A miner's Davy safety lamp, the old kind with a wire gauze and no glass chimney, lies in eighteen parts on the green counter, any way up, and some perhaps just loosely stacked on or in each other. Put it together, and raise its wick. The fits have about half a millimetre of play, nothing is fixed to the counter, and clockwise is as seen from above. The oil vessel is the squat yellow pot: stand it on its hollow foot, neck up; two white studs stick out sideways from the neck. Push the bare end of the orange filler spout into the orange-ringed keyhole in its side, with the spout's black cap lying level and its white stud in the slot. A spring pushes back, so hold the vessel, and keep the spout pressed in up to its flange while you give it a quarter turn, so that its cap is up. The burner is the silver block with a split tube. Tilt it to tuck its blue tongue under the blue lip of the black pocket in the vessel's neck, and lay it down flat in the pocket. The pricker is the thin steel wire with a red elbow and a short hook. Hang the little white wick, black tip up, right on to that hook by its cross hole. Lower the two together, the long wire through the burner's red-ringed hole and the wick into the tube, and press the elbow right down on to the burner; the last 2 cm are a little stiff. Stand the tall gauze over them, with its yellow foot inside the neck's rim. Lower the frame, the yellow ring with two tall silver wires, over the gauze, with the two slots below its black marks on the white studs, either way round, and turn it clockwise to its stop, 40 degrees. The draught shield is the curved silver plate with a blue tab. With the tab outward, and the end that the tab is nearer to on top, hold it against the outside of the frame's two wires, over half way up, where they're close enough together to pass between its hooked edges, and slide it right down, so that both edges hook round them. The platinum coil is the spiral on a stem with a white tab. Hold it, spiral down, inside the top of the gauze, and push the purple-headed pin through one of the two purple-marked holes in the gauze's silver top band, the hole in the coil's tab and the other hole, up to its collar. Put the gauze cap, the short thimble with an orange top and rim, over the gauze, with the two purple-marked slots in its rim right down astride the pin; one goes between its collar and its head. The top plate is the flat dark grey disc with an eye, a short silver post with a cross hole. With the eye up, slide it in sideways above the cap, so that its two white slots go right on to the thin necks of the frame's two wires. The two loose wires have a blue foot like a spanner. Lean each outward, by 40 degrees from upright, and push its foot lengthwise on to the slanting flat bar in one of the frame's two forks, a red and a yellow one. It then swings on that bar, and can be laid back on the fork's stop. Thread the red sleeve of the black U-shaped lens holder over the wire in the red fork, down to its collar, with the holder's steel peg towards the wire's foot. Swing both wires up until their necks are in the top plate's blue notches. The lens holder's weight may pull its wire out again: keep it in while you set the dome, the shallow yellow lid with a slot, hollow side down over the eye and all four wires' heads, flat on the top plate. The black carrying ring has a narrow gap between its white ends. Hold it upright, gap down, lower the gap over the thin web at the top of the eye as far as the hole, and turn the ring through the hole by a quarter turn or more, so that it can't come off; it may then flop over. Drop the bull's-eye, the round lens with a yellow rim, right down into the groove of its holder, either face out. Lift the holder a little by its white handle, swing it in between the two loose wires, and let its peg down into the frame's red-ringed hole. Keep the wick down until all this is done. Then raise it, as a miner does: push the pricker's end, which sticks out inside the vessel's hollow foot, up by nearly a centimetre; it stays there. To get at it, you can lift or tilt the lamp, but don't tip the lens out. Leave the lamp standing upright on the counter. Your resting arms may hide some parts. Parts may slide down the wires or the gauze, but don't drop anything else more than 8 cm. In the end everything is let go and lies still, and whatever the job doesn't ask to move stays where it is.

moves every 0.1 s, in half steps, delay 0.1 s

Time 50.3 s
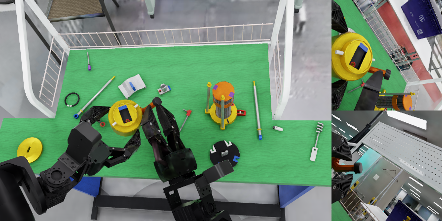C565 R466672324468477592555575538027e544656223 L451679324546552572571527435081e360662234

R516512454500496496500 L508544505498528498490
R513510463499494492500 L514552505496534496490
R518504476500486482500 L513558507494536497490
R521500484500480474500 L509562507494536499490
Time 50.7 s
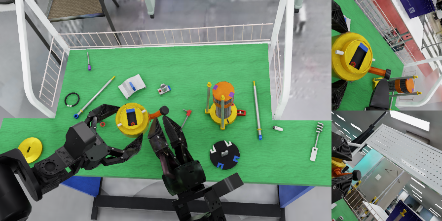C565 R468675317461481590558571540027e550651220 L455687324563551559556523420081e350656237

R529492492501478470500 L508564505494536499490
R525488492501476470500 L506568505490536499490
R525494488498476470500 L512556505490536497490
R525494488498478470500 L509552509490534499490
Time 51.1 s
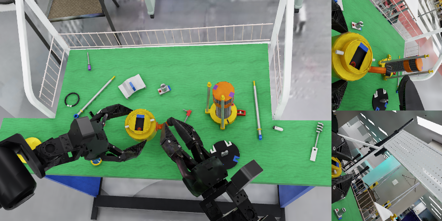C565 R475674316444492582565558550027e563637220 L458698324578552536531517407081e346651243

R525494488499478470500 L506542505488532499490
R525494486501478470500 L506532505486532497490
R527494488501478470500 L502524506486534497490
R527496490499478470500 L499518506486534497490
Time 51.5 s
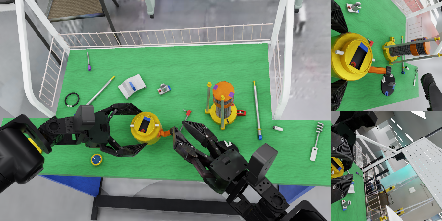C565 R481675312430510571567542561027e573620217 L460706323585553506503506400081e352650253

R529494492501478470500 L497512506488528497490
R527492492501478470500 L496512502490522499490
R527494492501478468500 L498520500492514501490
R530492494501478470500 L498526502496504500490
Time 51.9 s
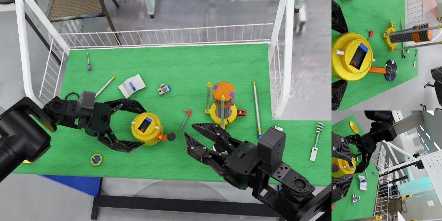C565 R487675310424525560565529571027e576610214 L460708323585552491489501401081e358650259

R532494493501478470500 L498530500
R532496493503478470500 L500534500
R534494493503478470500 L502522498
R535496491501478470500 L500508496
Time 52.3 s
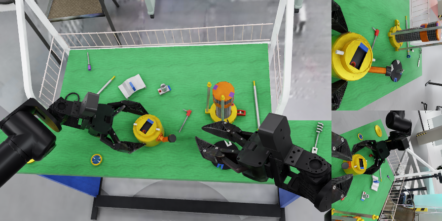C565 R493675307422542547557515581027e578603211 L460714324585552491489501401081e360651260

R537494491502478472500
R536494493502482474500
R528496498502488482500
R520494496501490488500
